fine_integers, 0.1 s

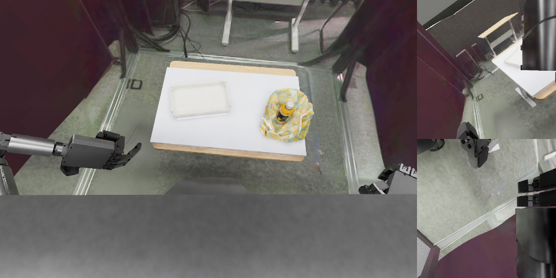R 149 -609 222, -4 -10 -99, -14 99 -9, 83, tips -105 -30 155, -149 -117 153, -129 -140 154, -52 -80 41, -35 -101 42. L 345 412 255, 89 29 -34, 28 -96 -8, 163, tips -105 6 160, -200 183 118, -177 207 118, -47 84 40, -29 104 39. Base. Camera 40 0 949, 40 0 -92, 0 -100 0
14906,-60896,22155,2174,-30805,1513,8297,-10469,-3040,15496,-14880,-11724,15256,-12865,-14008,15386,-5157,-8015,4141,-3455,-10129,4249,34474,41198,25468,-23858,-2725,-16512,16335,-10496,579,16023,-19992,18290,11753,-17749,20731,11843,-4703,8386,3950,-2878,10362,3922,0,0,0

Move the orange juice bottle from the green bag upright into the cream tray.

14900,-60904,22153,2182,-30806,1516,8133,-10469,-3051,15491,-14904,-11745,15254,-12892,-14034,15383,-5157,-8016,4145,-3457,-10130,4242,34466,41204,25468,-23868,-2753,-16504,16213,-10495,571,16024,-19996,18295,11748,-17754,20736,11838,-4715,8394,3921,-2893,10371,3867,832,437,199
